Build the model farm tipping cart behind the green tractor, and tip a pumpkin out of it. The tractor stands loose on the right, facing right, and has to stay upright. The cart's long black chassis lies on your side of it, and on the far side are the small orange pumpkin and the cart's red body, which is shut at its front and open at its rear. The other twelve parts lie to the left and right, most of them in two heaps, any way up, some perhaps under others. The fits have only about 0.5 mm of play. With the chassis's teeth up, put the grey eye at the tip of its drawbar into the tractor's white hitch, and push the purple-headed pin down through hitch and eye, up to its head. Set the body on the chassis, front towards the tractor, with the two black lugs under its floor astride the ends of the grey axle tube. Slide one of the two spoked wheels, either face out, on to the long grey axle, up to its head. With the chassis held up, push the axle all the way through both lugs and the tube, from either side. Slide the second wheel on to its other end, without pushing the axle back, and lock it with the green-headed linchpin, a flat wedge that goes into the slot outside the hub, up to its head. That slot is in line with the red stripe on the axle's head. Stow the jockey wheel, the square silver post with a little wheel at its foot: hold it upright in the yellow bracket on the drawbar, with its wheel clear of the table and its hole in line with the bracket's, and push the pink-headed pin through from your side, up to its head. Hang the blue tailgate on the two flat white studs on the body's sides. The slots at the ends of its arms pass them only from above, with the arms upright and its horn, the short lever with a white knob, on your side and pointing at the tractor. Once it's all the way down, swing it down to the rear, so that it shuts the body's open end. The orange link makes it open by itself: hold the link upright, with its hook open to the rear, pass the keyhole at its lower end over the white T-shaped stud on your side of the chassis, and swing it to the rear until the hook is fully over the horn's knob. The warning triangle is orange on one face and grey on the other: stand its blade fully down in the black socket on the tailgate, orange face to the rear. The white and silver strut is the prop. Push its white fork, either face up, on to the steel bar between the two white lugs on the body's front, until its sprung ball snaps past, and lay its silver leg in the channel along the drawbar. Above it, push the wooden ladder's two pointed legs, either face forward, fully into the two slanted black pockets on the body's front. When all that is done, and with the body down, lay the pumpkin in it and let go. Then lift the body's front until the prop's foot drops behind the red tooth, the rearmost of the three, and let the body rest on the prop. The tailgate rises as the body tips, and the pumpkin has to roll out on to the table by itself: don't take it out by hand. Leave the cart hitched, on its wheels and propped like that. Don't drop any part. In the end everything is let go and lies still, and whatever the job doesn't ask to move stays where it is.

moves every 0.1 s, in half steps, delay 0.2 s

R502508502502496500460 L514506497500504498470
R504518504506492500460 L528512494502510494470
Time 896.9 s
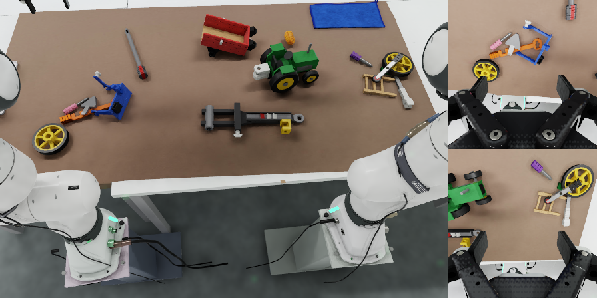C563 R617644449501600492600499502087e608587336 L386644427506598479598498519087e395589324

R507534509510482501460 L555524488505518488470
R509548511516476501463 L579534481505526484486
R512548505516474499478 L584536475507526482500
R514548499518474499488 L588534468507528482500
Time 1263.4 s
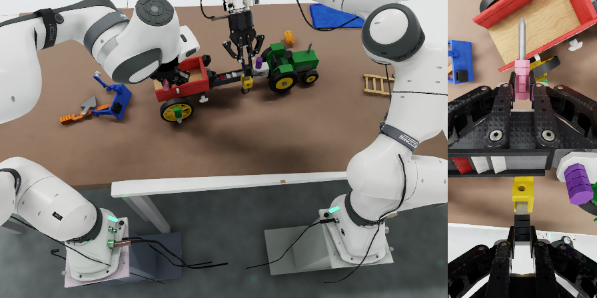C563 R521692421517577439596500527021e596627387 L462680395488595527597517482018e392588292

L573496491492486501490
L577496491492486503490
L579496493494486506490
L589494494496484506490
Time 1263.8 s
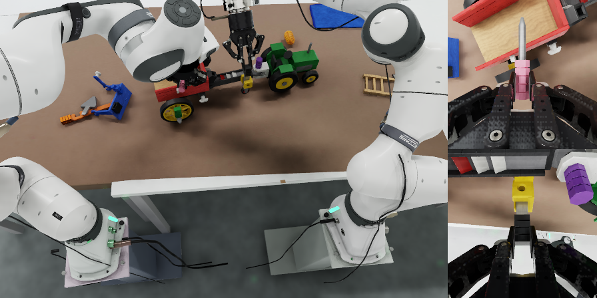C563 R521692421517577439596500527021e596627387 L473681394487595527598517488018e397587297

L568494498496488506490
L570494501497488508490
L572496503497486508490
L584494499499484508490
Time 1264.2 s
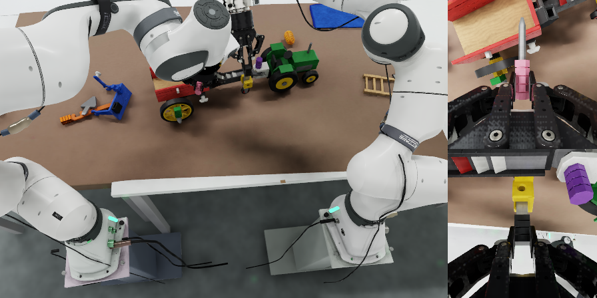C563 R521692421517577439596500527021e596627387 L484681392485595525598517494018e403587303

L568494500497488508490
L574502499497488508490
L578508497497486508490
L586512496499484508490
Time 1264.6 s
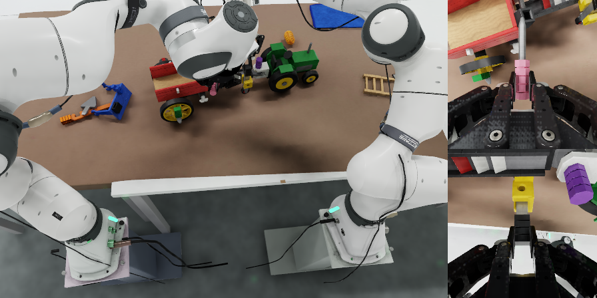C563 R521692421517577439596500527021e596627387 L496681392481595526598519501018e411588312

L593526492499484508490
L593536494499484508490
L590546496497484508490
L580556497497484508490
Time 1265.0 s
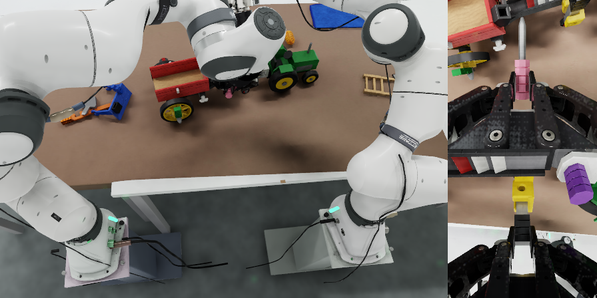C563 R521692421517577439596500527021e596627387 L508685391478594527598520509018e419592321

L574562499499484508490
L568566498499484508490
L560568500501482508490
L552562501501484508490
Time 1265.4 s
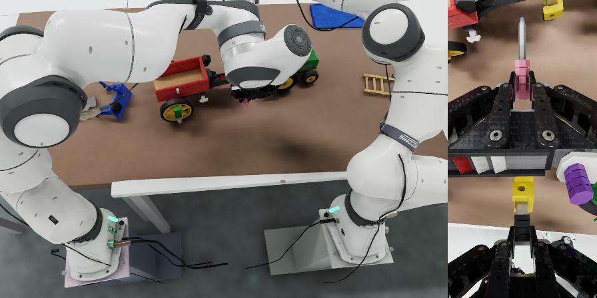C563 R521692421517577439596500527021e596627387 L518694390475593526596521516018e428597329

L542550505499486508490
L531538510499488508490
L525528514499490508490
L519520515499492508490
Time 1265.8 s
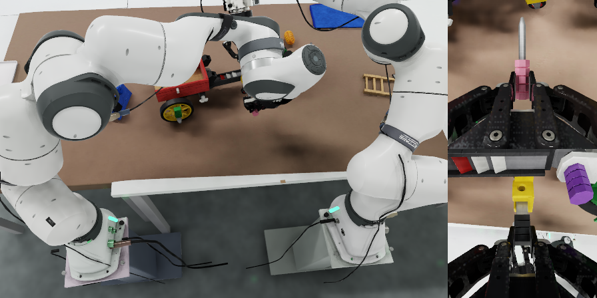C563 R521692421517577439596500527021e596627387 L527706389471592526595523523018e437605336

L511510519500494506490
L503500522500496506490
L496494524500496506490
L492488524500496506490
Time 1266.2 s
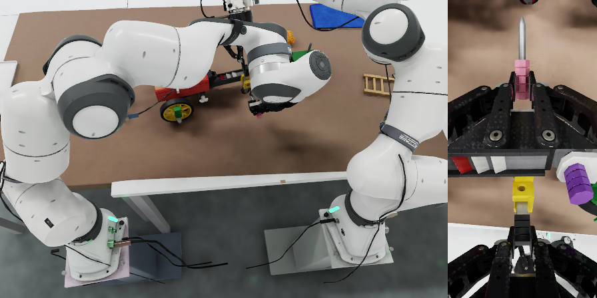C563 R521692421517577439596500527021e596627387 L529710390470592526594523526018e441608338

L492488524
L493488520
L493488518
L493490516
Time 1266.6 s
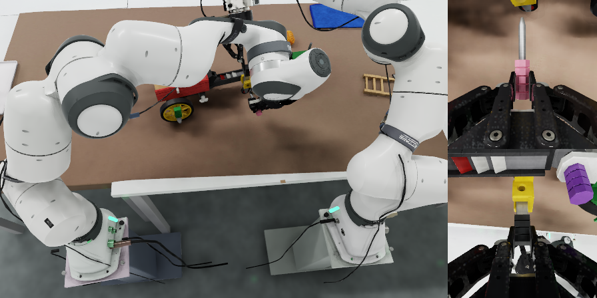C563 R521692421517577439596500527021e596627387 L529710393470592526593523527018e442609339

L493490514498500506490
L493490510496500506490
L493490508496502506490
L495490508496502506490
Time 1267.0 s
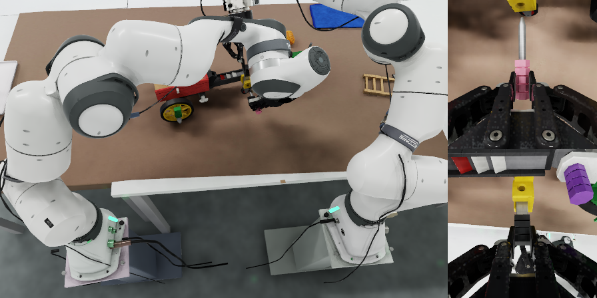C563 R521692421517577439596500527021e596627387 L529710395469591526593523528018e442610339

L496490506496502506490
L496490506496502506490
L498490506
L500494504
hold
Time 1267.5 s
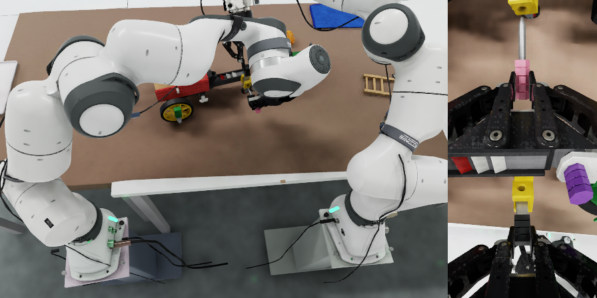C563 R521692421517577438596500527021e596627387 L528709396468591526593525528018e442610339

hold
L500502494
L498502494
L498500494
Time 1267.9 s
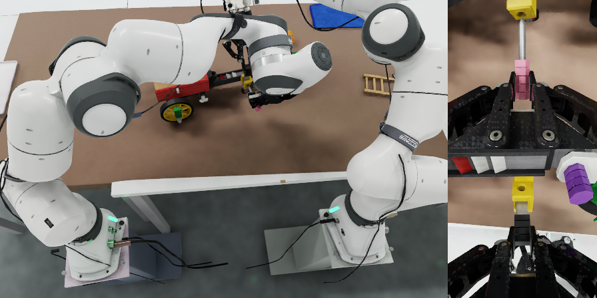C563 R521692421517577438596500527021e596627387 L528709396467591525593526527018e443611340

L498498494
L498498496
L498500496
L496500498
L496500498
L496498498
L496498498
L496498500
L494498502
L494498504500498498490
L494498506
L493498508
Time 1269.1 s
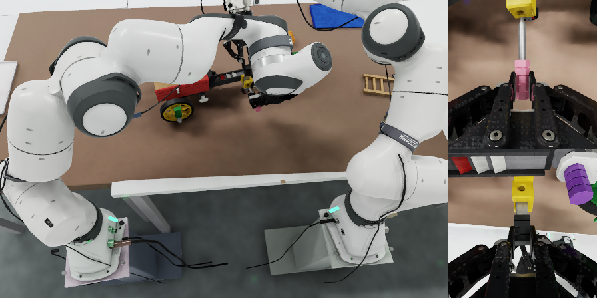C563 R521692421517577438596500527021e596627387 L528709396467591525593526527018e443611340

L495498508
L495498508
L497498508
L497496508
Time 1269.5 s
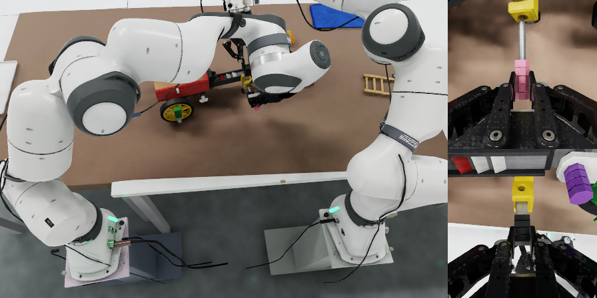C563 R521692421517577438596500527021e596627387 L527709397467591525593526527018e442611340

L497496508
L497498508
L497496508
L497496508
L497498508
L497498508
L498498504
hold
L500500494
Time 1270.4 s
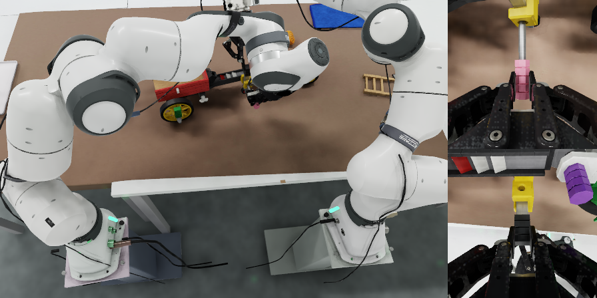C563 R521692421517577438596500527021e596627387 L527709399468591525593526527018e442611341

L500502494
L500502494
L500502494
L500500494
L498500496
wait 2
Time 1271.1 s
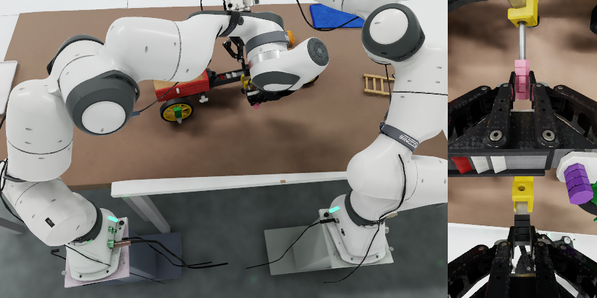C563 R521692421517577438596500527021e596627387 L527709399468591525593525527018e442610341

hold
hold
hold
hold
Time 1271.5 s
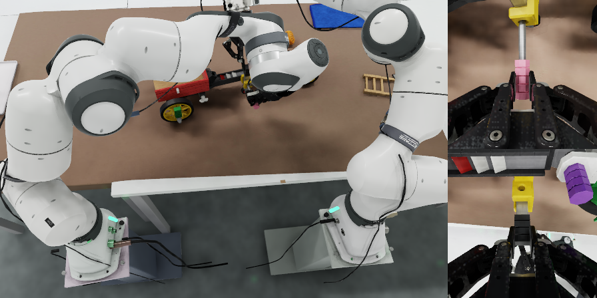C563 R521692421517577438596500527021e596627387 L527709398468591525593525527018e442610340

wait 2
L500500502
L499500508
L497500512
L497500516
L495500518
L493500522
L492500524
L492502526
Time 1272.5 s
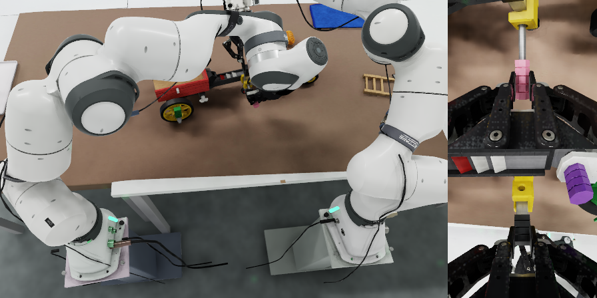C563 R521692421517577438596500527021e596627387 L527709400468591525593525527018e442610340

L492502526
L492500526
L490500529
L490500533
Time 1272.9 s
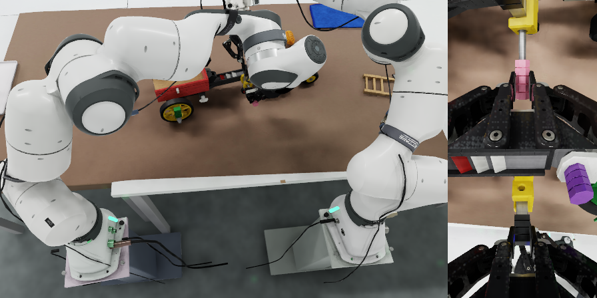C563 R521692421517577438596500527021e596627387 L526709401468591526593524527018e442610341

L490500537
L489500539
L489502541
L487502545
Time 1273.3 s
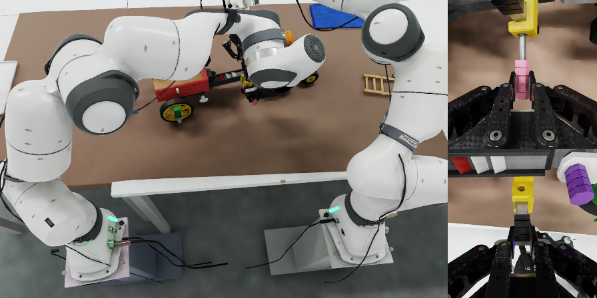C563 R521692421517577438596500527021e596627387 L526709402468591526593525527018e441610341

L487502549
L487502553
L484502557
L484502557
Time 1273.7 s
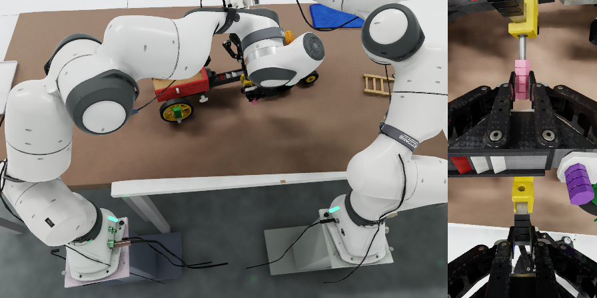C563 R521692421517577438596500527021e596627387 L526708403469592525593524527018e441610341

L484502559
L484502559
L484502557
L484502557
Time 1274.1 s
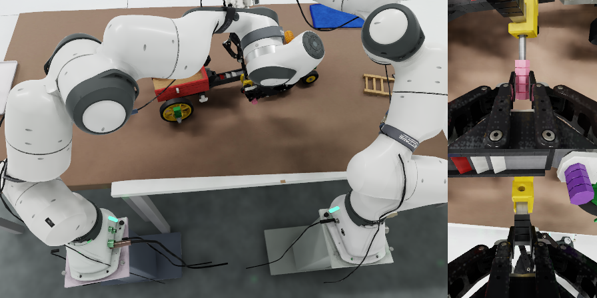C563 R521692421517577438596500526021e596627387 L526708403469592524593524527018e441610341

L484504557
L484502557
L484502557
L484502557
L484502557
L484502557
L484502557
L484502557
L484502557
L484502557
L500500500500500500490
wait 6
R500502500
L500502502502500502490
L500502500
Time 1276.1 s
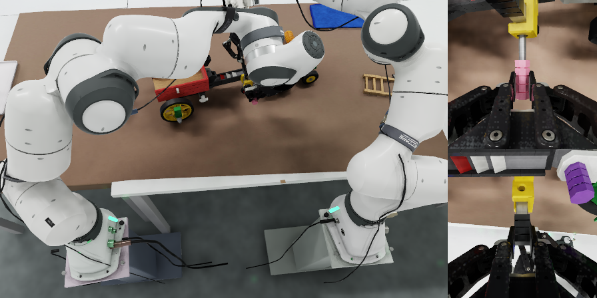C563 R521692421517577438596500527021e596627387 L526708402469592524593524526018e441610341

R500504500 L500504500504498504490
R500504500 L500504500504498504490
R500504500 L500504500504498506490
R500506500 L500506502504498506490
R500506500 L500506504504498506490
R502504502 L500506506504498504490
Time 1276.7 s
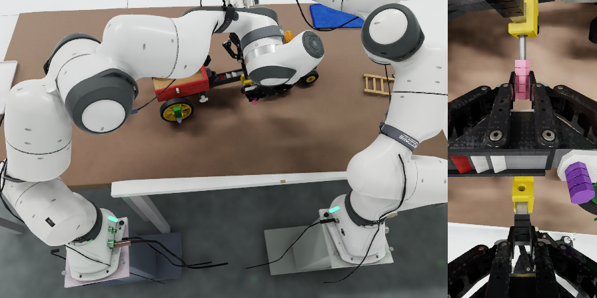C563 R521692421518577438596500527021e596627387 L526708402469592524593525526018e441610341

L499504508
R502502502 L499504510
L499504512
L499504514
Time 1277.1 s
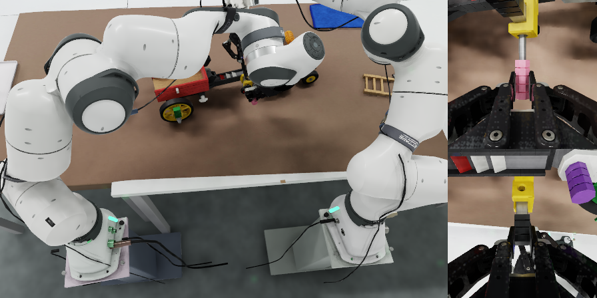C563 R521692421517577438596500527021e596627387 L525709402468592524593525526018e441610341

L499504516
L499504518
R502504502 L497504520
R502504502 L497504522
R502504502 L497504522
L497504522
L499502522
L499502522
L499502522
L499502520
L497502518
L497502518
L497502516
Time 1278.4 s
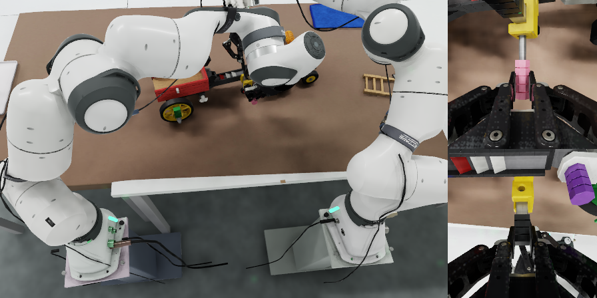C563 R521692421517577438596500526021e596627387 L526709403468592524593526527018e442611342

L497500516
L497500516
L497500516
L497500516
L497500516
L497500516
L499500512
hold
L505500488
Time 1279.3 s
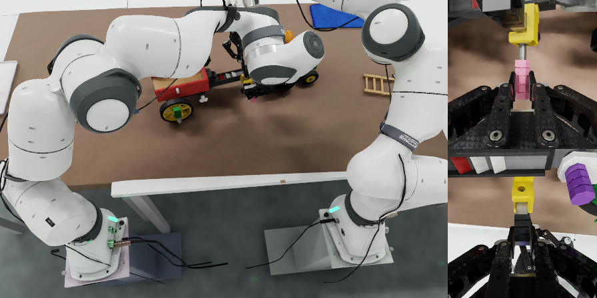C563 R521692421517577438596500527021e596627387 L525709406467591525592526528018e442612342

L505498486
L505498486
L505500488
L505500488
L505500488
L505500490
L503500492
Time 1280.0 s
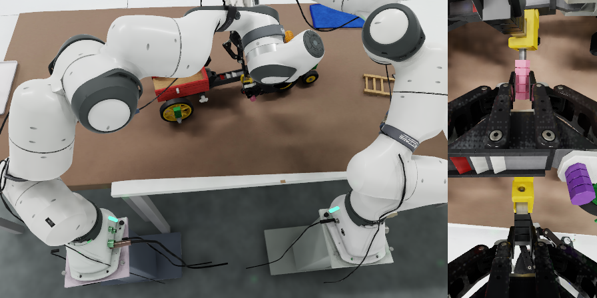C563 R521693421517577438596500527021e596627387 L525709406467591526592526528018e442612342

L502500494
hold
hold
hold
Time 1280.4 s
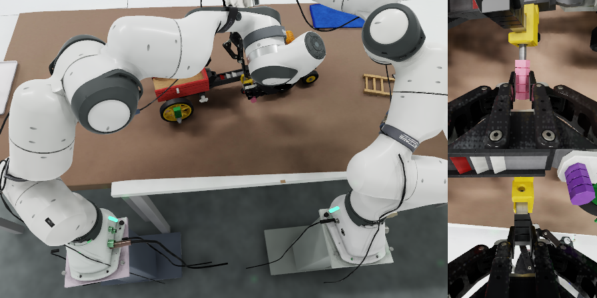C563 R521693421517577438596500527021e596627387 L525709405466591525592527528018e442612342

L500500502
hold
L500500504
L500500506
L497500510
L497500512
L497500514
L497500516
L495500516
L495500518
L495500520
L495500520
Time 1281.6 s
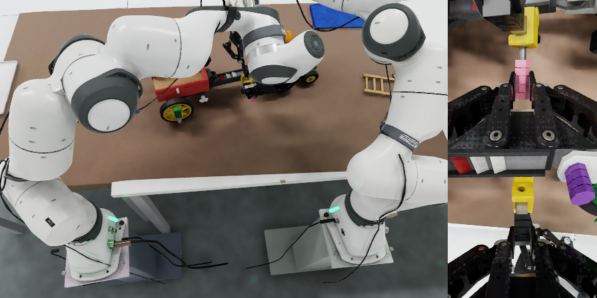C563 R521693421517577438596500527021e596627387 L525709406467591525592526528018e442612342

L493500522
L492500524
L492500526
L490500527
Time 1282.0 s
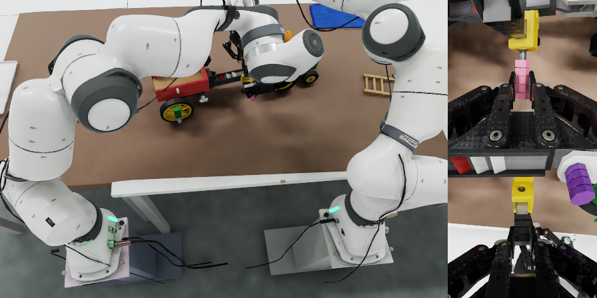C563 R521693421517577438596500527021e596627387 L525709407467591526592526528018e442612343

L490500527
L490500529
L490500527
L490500525
L492500524
L493500522
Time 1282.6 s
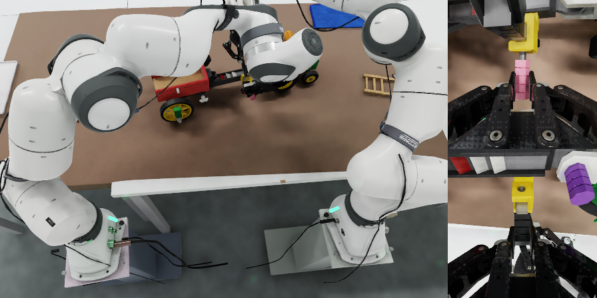C563 R521693421517577439596500527021e596627387 L524709408467591526593525528018e442612343

L493500520
L495500512
L498502506
L498502506
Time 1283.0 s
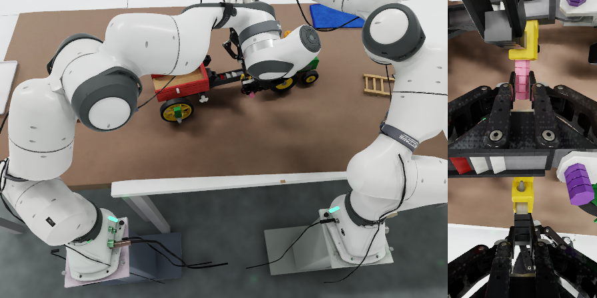C563 R521693421517577439596500527021e596627387 L524709410468591525593525527018e442612343

L498502506
L498502506
L498502506
L498502506
L498502506
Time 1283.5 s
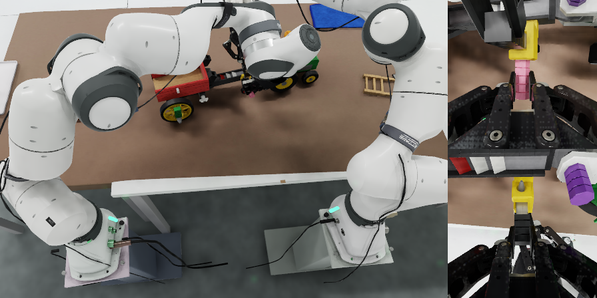C563 R521693421517577439596500527021e596627387 L524709410468591525593525527018e442612343

L498502506
L498502504
L498502504
L498502504
L498502504
L498502504
L498502504
L498502504
L498502504502500502517
L498502504502500502517
L498502504502500502517
L502502502502500502510
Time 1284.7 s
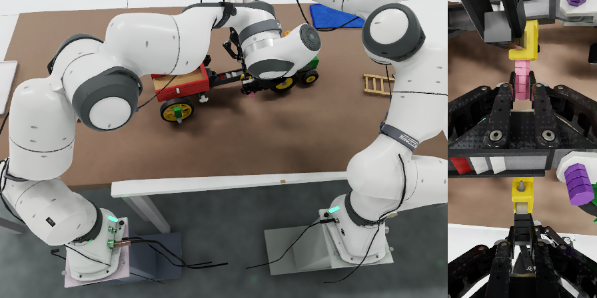C563 R521693421517577439596500527021e596627387 L523709410467591525593526528025e442612344

L510502493
L513500487
L513498487
L511496491
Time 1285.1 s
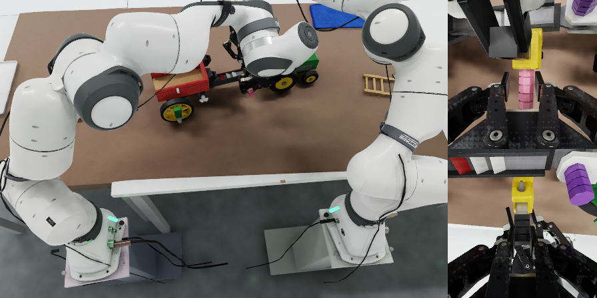C563 R521693421517577439596500527021e596627387 L522709412466591524592527528035e442613344

L506496496
hold
hold
L498502504
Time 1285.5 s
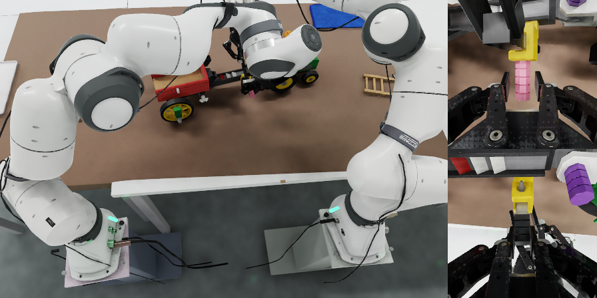C563 R521693421517577439596499527021e596627387 L524709410466591525593527527035e442613344

L498502502
hold
hold
R498498500498500500519 L500496500
